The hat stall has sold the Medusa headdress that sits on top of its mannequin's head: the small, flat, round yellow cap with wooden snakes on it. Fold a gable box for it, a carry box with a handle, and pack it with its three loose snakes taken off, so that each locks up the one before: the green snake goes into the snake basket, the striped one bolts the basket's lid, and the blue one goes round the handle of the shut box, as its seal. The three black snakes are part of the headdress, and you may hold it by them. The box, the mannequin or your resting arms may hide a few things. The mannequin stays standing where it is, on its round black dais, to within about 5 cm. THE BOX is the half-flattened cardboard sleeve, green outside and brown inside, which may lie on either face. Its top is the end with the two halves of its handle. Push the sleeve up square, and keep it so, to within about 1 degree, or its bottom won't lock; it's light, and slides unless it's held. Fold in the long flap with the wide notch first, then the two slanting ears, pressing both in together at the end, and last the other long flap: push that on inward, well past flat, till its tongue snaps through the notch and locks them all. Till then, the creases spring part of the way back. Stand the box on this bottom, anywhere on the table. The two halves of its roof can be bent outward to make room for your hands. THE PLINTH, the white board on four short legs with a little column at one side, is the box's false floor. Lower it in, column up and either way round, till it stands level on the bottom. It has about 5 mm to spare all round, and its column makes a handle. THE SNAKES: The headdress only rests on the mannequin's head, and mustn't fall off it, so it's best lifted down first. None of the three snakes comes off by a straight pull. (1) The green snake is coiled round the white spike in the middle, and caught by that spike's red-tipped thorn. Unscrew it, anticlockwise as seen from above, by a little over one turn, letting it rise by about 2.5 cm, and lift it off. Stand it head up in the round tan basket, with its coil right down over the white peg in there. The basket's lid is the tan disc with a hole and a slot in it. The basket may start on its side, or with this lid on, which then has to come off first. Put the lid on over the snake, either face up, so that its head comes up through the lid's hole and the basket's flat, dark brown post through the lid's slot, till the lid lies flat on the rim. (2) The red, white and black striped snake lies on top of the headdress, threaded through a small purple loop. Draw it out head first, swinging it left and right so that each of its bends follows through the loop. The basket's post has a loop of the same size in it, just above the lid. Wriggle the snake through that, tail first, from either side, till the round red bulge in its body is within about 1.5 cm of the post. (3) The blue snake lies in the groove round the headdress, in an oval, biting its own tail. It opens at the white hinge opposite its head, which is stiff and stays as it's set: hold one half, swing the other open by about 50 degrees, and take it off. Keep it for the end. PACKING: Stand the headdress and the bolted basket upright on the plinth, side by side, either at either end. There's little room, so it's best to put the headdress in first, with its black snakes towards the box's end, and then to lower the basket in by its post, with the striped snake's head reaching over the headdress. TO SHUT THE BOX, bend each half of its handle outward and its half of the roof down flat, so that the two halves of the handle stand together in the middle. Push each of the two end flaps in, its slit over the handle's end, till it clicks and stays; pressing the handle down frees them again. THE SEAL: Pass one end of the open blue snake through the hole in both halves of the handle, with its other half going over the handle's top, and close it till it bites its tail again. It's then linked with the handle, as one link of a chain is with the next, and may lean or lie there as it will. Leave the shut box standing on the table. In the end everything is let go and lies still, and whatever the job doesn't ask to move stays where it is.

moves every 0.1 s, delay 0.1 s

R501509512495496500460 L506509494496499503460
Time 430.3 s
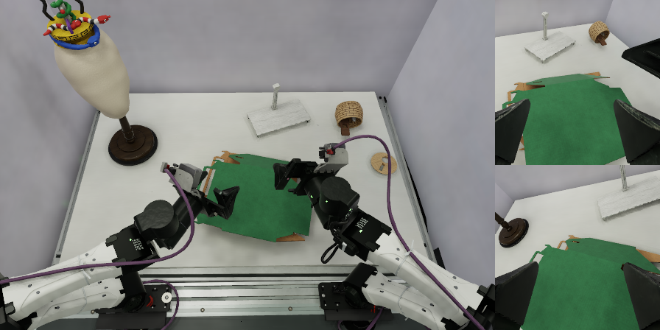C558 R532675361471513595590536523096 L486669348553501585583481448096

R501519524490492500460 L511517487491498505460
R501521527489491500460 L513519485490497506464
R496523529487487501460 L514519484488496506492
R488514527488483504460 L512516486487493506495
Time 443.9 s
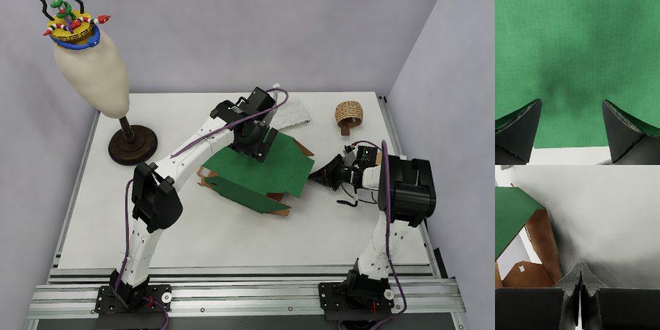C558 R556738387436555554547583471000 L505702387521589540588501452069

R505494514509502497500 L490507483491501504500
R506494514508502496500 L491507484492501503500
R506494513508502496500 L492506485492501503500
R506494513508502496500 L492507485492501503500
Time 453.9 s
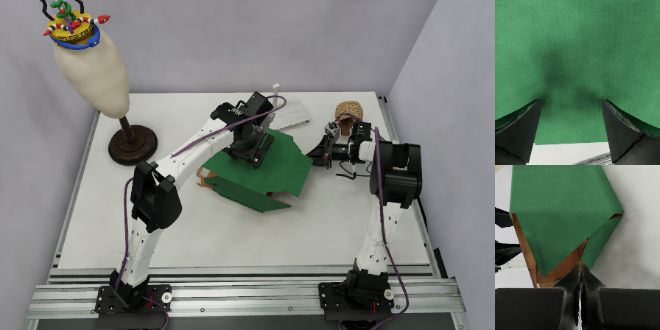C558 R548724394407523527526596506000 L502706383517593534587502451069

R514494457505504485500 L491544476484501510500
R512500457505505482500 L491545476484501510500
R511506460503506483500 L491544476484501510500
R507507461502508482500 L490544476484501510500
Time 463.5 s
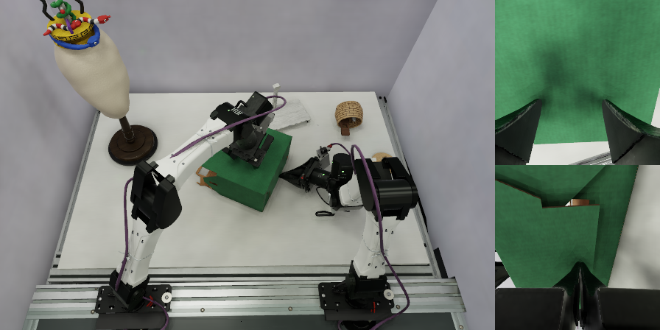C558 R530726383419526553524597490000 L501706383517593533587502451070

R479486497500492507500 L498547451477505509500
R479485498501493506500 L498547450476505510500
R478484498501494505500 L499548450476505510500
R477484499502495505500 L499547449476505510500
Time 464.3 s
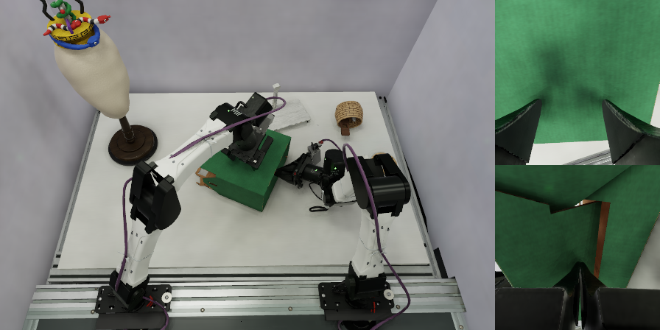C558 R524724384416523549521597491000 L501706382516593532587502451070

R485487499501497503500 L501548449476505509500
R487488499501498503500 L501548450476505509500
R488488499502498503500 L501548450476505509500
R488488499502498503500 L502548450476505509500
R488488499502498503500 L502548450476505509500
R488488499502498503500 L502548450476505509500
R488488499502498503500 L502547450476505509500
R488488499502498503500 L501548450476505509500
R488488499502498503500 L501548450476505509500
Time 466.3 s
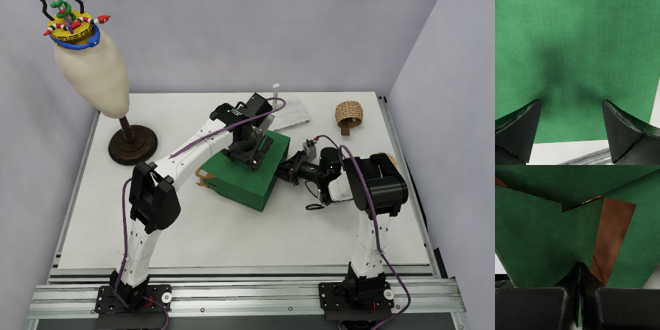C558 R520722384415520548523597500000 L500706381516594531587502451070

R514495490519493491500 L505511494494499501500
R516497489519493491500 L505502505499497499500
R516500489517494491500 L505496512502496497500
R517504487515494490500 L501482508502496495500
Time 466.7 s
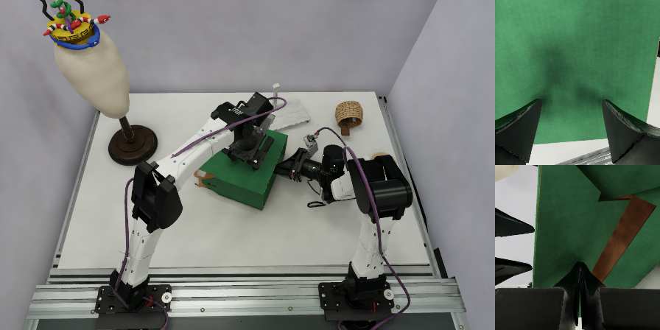C558 R522719384413517546529594520000 L501706382516594531587501451070

R518509486514494489500 L498468502501495493500
R519512485512495489500 L495460498501495492500
R522516484513496488500 L487465491499493487500
R523519482513496487500 L481473485498492481500
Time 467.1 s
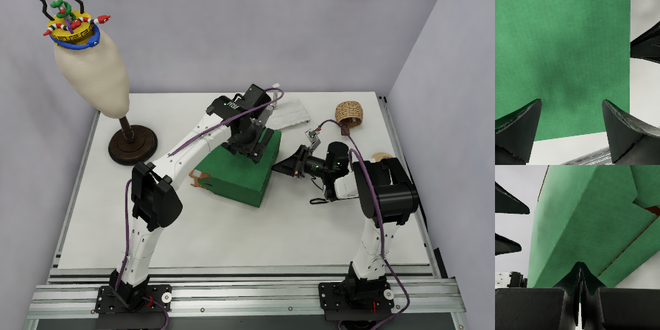C558 R524715384411514544533585540000 L501700384520592534588498453070

R524520481515495486500 L476476481498490476500
R524519481516495485500 L480472487502489470500
R524519480517494485500 L488472495505489467500
R523520479516494485500 L493478496506491466500
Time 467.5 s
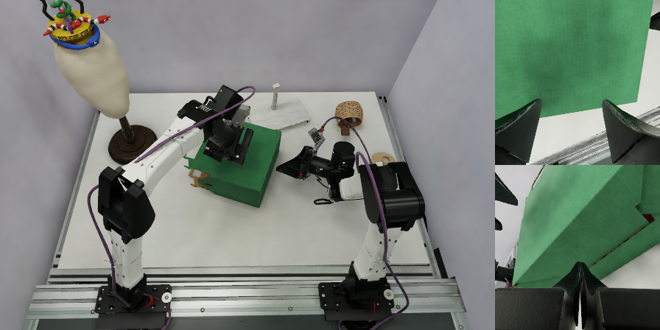C558 R527715383411514543539571558000 L490698378531590531591482463070

R523521479516494485500 L494482496505491466500
R523522479516494485500 L494483496504492467500
R524523478516494485500 L494480496504492466500
R524522477516494486500 L494477496505492466500
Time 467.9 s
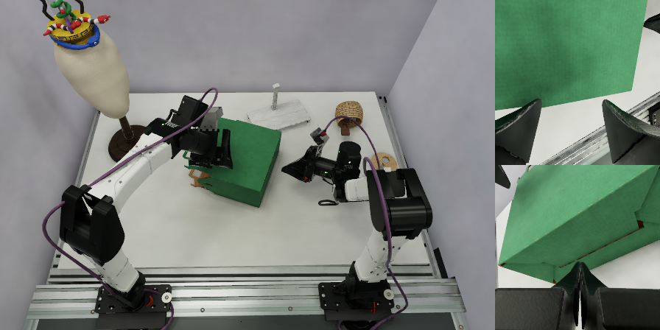C558 R531714382410515542543550575000 L483698374549580536587459473070

R523522477515494486500 L492478494505492466500
R522522476515493486500 L491477493505493467500
R521522476515493486500 L491477494505494467500
R522523475515493486500 L490476494506494467500
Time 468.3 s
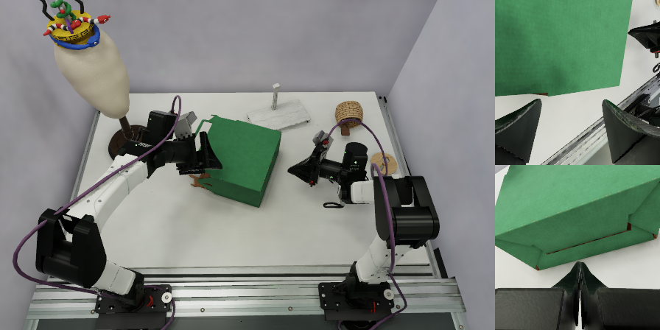C558 R536713380410516541544526586000 L476697372563564543576437483070

R522524475514493487500 L489477492505494468500
R521524474514493487500 L488477490505494468500
R516524476507495491500 L488476490506495468500
R511524476500497494500 L487477490506495468500
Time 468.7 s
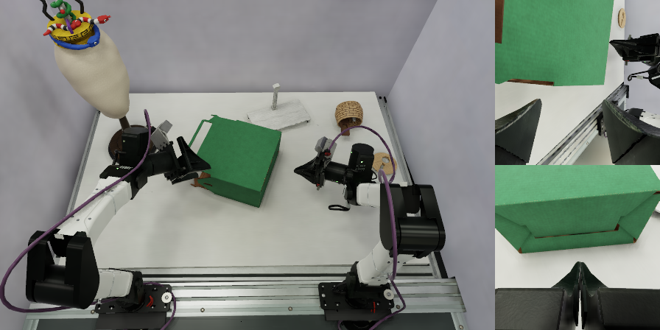C558 R540712379410518540541500591000 L469696370572546552558419492070

R508524478495498497500 L487485493506496469500
R507524479492499499500 L487492497507496469500
R507523479491499500500 L494499503507498477500
R507523479490500500500 L501502506507501485500
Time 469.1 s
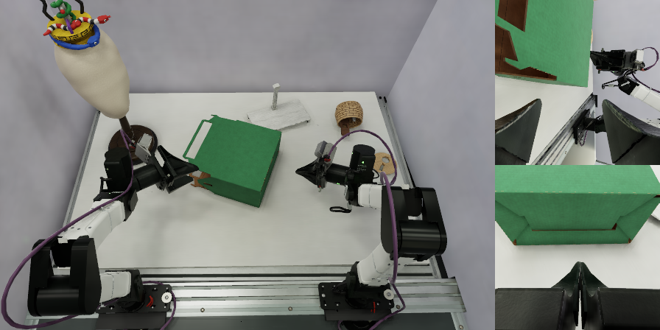C558 R541713379410519539539492592000 L463698368576526560534406497070

R507523479490500500500 L506499508508503492500
R507523479489500500500 L506497507509503495500
R507523480489500500500 L506501504507503496500
R507522480489500500500 L506504501504503497500
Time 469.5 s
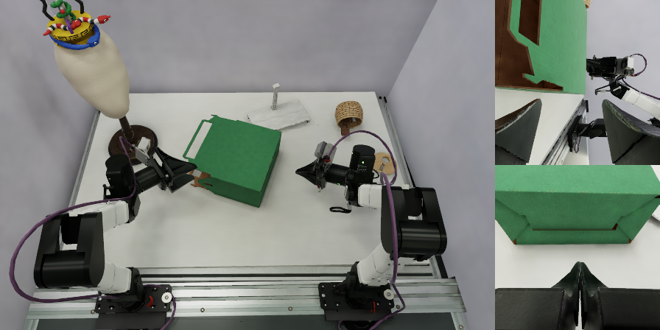C558 R541713378410519539538491592000 L463700372577517562526404494070

R507521480490500501500 L506505499503503498500
R507520481490500501500 L506504498503503498500
R507520481490501501500 L506505498502503498500
R507520481490501501500 L506507498501503498500
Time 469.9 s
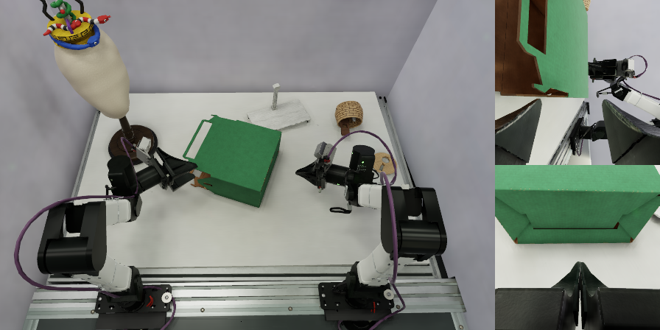C558 R541713378410520539538492592000 L463702374577515562525404492070

R507520481490501501500 L506505496501503498500
R507520482490501500500 L506502495501503498500
R507519482491501500500 L506500494501503499500
R506517484491500501500 L506499494501503499500
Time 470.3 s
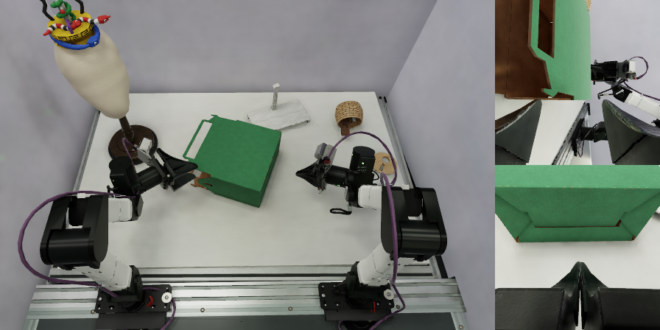C558 R541715377410520539538494592000 L463704375577515562525403492070

R504514486493500500500 L506500493501503499500
R504513487493500500500 L506500493501503499500
R504513487493500500500 L506500493501503499500
R504513487493500500500 L506500493
R504513488494500500500 L506500493500503499500
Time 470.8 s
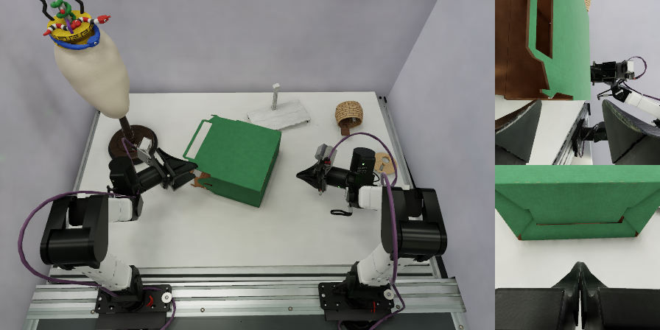C558 R542715376410521539539495592000 L463704375577514562525404491070

R504513488494500500500 L506500494
R504513488494500500500 L505500495
R504513488494500500500 L505500495
R504513488494500500500 L505500495
R504513488494500500500 L505500495
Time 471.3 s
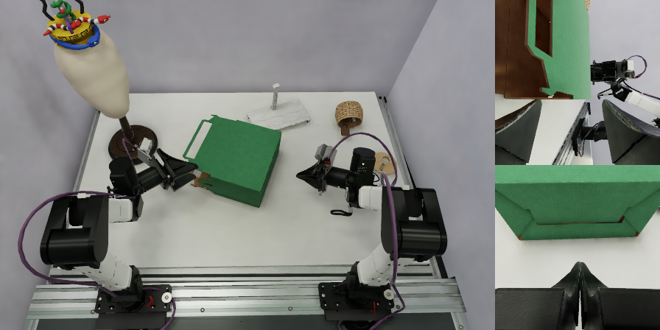C558 R542715376410521539539495592000 L463704375577514562525404491070

R504512489494500501500 L505500495
R502508492496500501500 L505500496
R501504495 L503500497
R499501497
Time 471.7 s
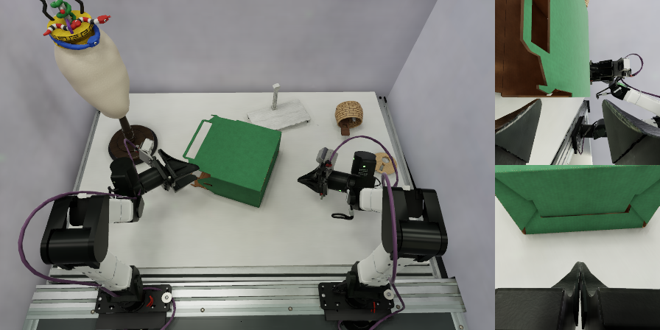C558 R543718374410522538539499592000 L464704374578514561524403491070

R499501498
hold
hold
L503502508498503497500
L505504514496506496500
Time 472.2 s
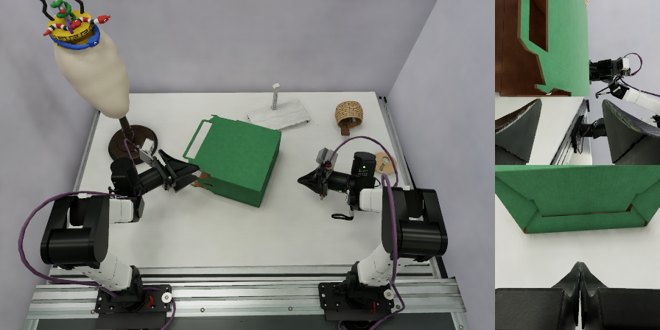C558 R543718374410522538539500592000 L464704373579513560524403491070

L506504519496507495500
L505496517499506496500
L505490515502505496500
L505490513502505497500
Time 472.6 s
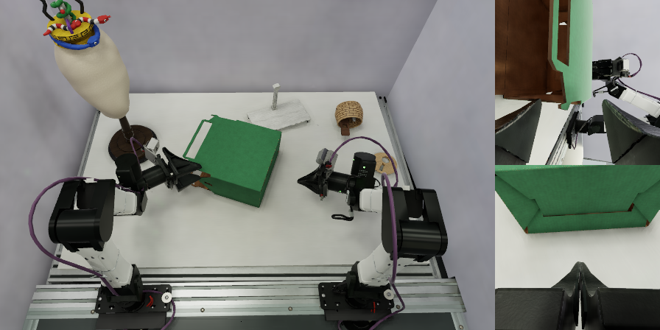C558 R543719373410522538539500592000 L466708377582514555519402497070

L505492515501505497500
L504493515500505497500
L504494514500505497500
L504494514500505497500
